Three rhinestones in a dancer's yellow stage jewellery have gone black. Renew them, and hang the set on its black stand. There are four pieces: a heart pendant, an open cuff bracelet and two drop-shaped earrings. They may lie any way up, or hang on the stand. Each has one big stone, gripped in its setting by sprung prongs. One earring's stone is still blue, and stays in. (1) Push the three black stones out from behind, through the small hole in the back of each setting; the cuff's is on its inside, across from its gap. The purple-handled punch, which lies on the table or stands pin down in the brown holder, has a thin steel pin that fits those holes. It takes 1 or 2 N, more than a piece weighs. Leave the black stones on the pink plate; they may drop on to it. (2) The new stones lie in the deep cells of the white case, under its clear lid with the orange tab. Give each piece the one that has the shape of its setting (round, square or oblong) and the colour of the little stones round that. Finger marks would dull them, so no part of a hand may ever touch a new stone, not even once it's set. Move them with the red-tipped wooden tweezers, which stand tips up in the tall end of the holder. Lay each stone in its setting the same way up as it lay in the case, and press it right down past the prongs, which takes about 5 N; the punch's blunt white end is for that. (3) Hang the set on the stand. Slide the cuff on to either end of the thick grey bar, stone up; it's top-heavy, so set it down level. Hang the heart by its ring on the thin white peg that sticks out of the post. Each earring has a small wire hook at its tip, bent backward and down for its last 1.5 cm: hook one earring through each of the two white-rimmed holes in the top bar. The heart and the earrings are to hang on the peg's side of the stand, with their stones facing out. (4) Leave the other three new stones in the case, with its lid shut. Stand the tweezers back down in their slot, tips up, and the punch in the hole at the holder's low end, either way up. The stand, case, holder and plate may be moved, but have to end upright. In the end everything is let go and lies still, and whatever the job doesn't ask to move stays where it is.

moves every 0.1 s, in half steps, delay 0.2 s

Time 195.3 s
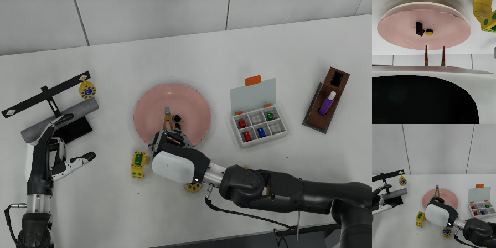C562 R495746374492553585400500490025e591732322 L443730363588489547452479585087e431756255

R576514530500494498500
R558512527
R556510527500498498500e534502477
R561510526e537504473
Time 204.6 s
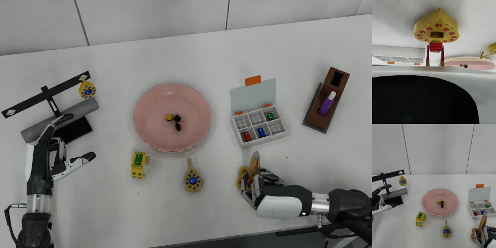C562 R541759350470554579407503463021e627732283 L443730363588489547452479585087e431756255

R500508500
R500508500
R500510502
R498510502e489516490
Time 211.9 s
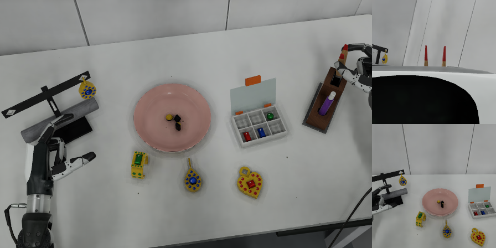C562 R592719406413470539546478586026e626726298 L443730363588489547452479585087e431756255

R511498510492500513500
R510496512492500513500
R510494512492500511500
R507494509494500509500
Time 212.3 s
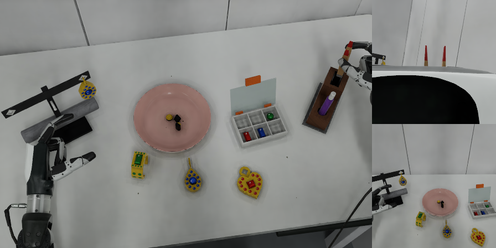C562 R595720408416465541548487587026e625726298 L443730363588489547452479585087e431756255

R501496504
R500496502
hold
hold
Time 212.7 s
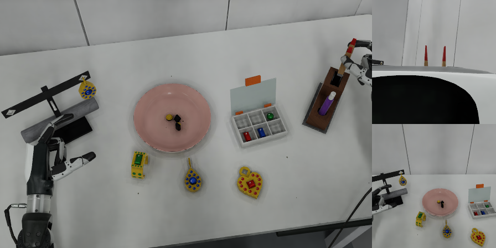C562 R596719409418462542549490587026e625725299 L443730363588489547452479585087e431756255

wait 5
R505506505497500506500
R509512507494500509500
R509514507495500507500
R503512505
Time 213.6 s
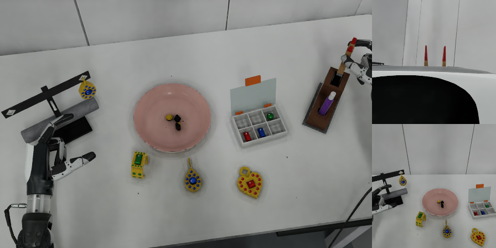C562 R597720410419460543549494587026e625726299 L443730363588489547452479585087e431756255

R502512502
R500514500
R498516500
R498514500
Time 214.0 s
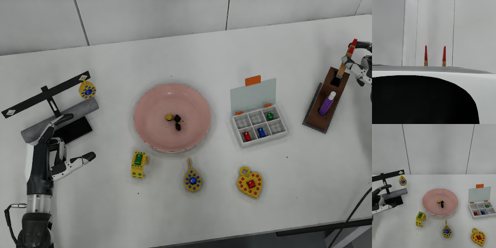C562 R598722410420460544549496587026e624726300 L443730363588489547452479585087e431756255

R498510498
R498506498
hold
hold
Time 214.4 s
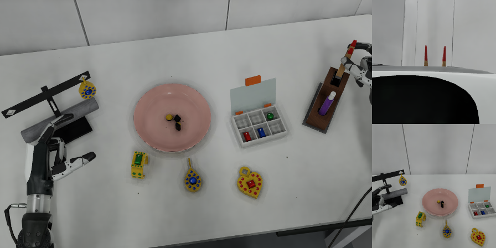C562 R598723411420459543549496587026e623727300 L443730363588489547452479585087e431756255

hold
hold
hold
hold
hold
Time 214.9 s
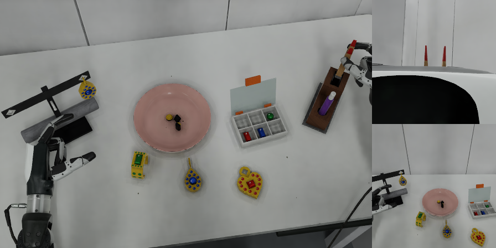C562 R597723411420459543549495587026e623727300 L443730363588489547452479585087e431756255

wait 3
R504502503499500504500
R508506503499498508500
R510510504499498506500
R508512503
R506518503
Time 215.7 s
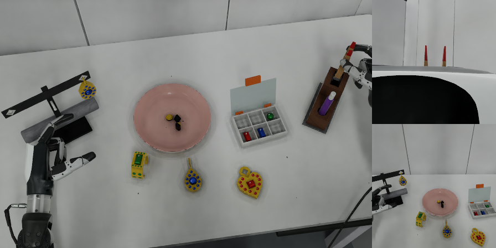C562 R598726410420458542548497588026e622728300 L443730363588489547452479585087e431756255

R502522502
R500532502
R500538502
R500546502
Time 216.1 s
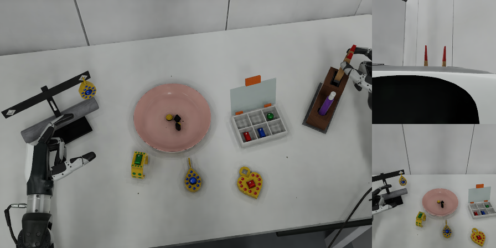C562 R599729411420457542548497588026e621730301 L443730363588489547452479585088e431756255

R502548502
R502548502
R502548502e467526507
R502542502e467526507
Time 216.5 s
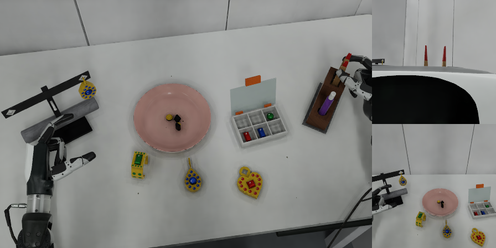C562 R599739411420457542548497588026e617733301 L443730363588489547452479585088e431756255

R504532503501504506500
R506524503
R504520503
R501508504500500500514
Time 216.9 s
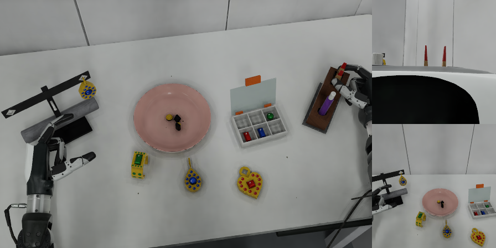C562 R598747410421457543548498588026e612737302 L443730363588489547452479585088e431756255

R501498504500500500514
R499496504500500500508
R499496504
R502496502
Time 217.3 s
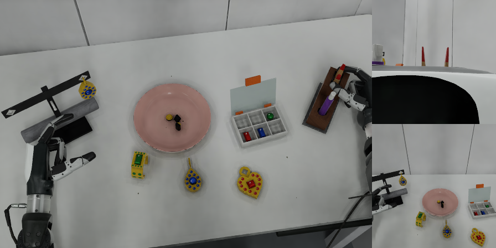C562 R599748410421457543548498587036e611737303 L443730363588489547452479585088e431756255

R502496502
R501496504500500500516
R500496502500500500516
R502494502500500500508
R502496502
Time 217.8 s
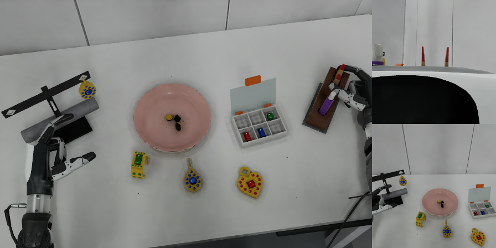C562 R599748410421457543548498588048e611737303 L443730363588489547452479585088e431756255

R502496502
R502496502
R517490495
R532484487
R540482478e518504473
R543488472e520508465
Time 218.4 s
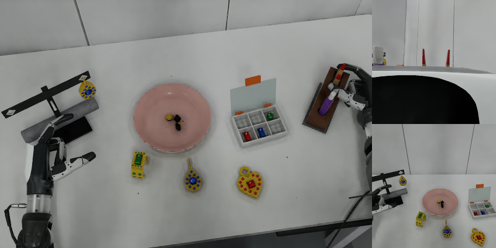C562 R599746410420456541547497588048e612737302 L443730363588489547452479585088e431756255

R532494450499508504500
R519498432502508502500
R508506451
R495516457498506502487
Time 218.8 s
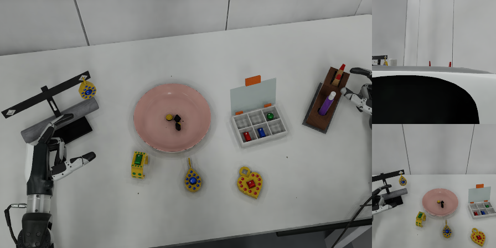C562 R605744401422455543550496587048e615739294 L443730363588489547452479585088e431756255

R486514459497508504487
R479510456499506504495
R482518463497504504500e481530456
R479516477495504503500e474528470
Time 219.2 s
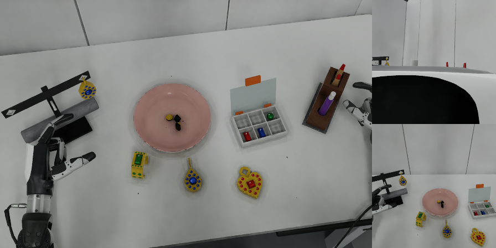C562 R603746393424454546553497584042e616743284 L443730363588489547452479585088e431756255

R481510489497506506500
R483506495497504504500
R486506496497504504500
R488506496
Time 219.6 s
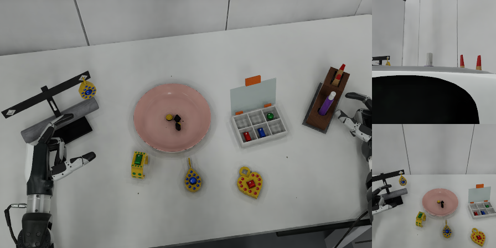C562 R599748390426454549555499583042e613747279 L443730363588489547452479585088e431756255

R486508496498504502500
R488508498
R488508498495502503500
R494506499
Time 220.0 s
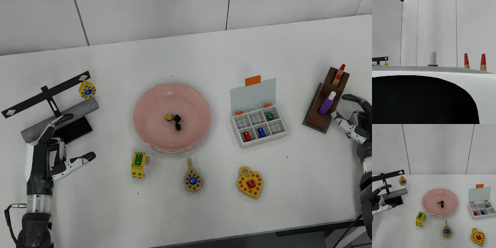C562 R597748389428453550557500582042e611749277 L443730363588489547452479585088e431756255

hold
hold
hold
hold
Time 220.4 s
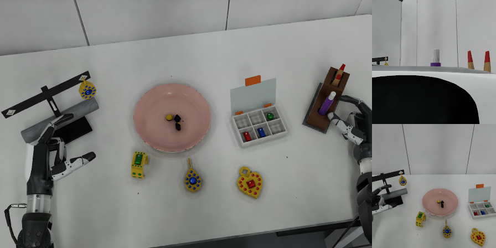C562 R596749389428453551557501582042e611749277 L443730363588489547452479585088e431756255

hold
hold
R491498507502500498500
R482498513
R477498515
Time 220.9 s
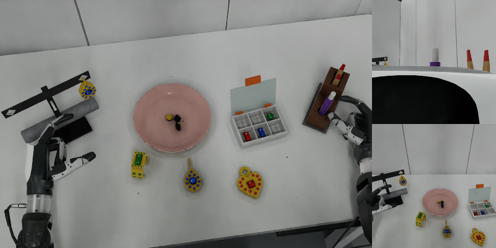C562 R596749389428453552558502582042e610749277 L443730363588489547452479585088e431756255

R484494512
R490494511
R488494510
R486494512
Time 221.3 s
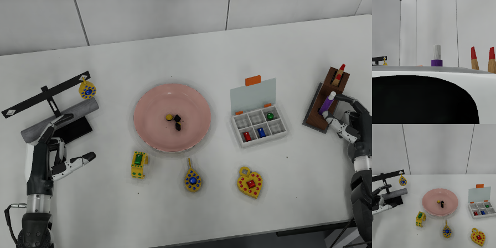C562 R593750391428453552558502582042e609750279 L443730363588489547452479585088e431756255

R486496512
R486496512
R491496509
R495498505502500500487
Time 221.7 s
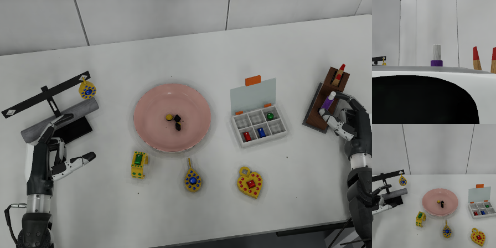C562 R590749393428453551558501582042e608750280 L443730363588489547452479585088e431756255

R497498504502500500487
R497498504
R498494502
R498494502
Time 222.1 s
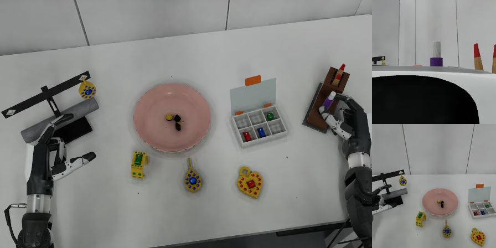C562 R590750393429453552558502582028e607751281 L443730363588489547452479585088e431756255

R498494502
R500494502502500498487
R500496502502500498487
R500496502
R498494502
R498494502
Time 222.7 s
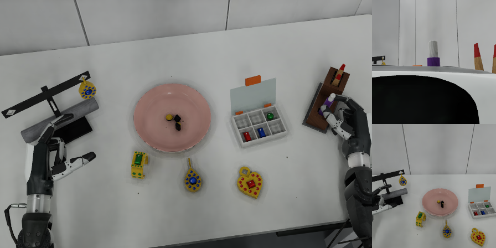C562 R590750393429453552558502582015e607751281 L443730363588489547452479585088e431756255

R498494502
R500494502502500498487
R500494502502500498487
R500494502502500500490
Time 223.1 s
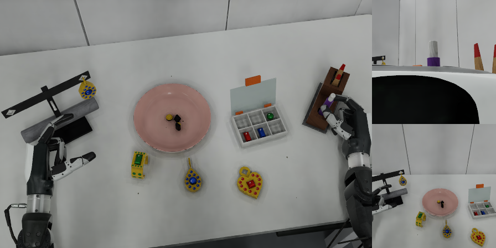C562 R590750393428453552558502582015e607751281 L443730363588489547452479585088e431756255

R500494502502500500490
R500494502502500500490
R500494502
R500494502
R500494502
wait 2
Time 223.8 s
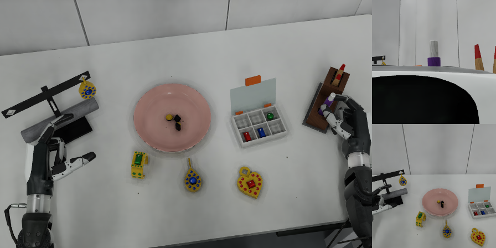C562 R589749393428453551558501582014e607751281 L443730363588489547452479585088e431756255

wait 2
R500476500
R500452500
R498436498
R500432498
